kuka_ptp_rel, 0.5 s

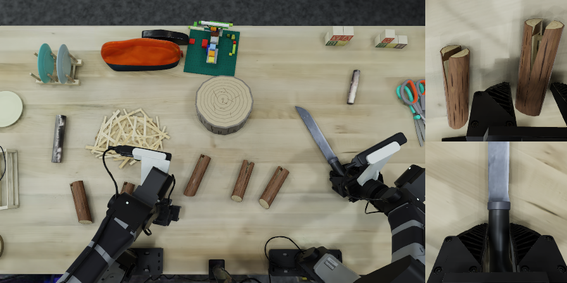R joints -44 86 40 -32 -33 -69, 260 -354 14, 50 28 -82, 48 -88 -1, 29. L joints -29 69 35 -55 0 -18, 145 169 13, 0 0 -100, -19 -98 0, 58. Camera 177 10 870, 19 0 -98, 1 -100 0

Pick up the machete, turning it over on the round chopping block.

R: PTP_REL {A1 0.93, A2 -2.54, A3 2.32, A4 -4.44, A5 0.22, A6 1.05}
R: GRIP(0.0)
L: GRIP(57.4)
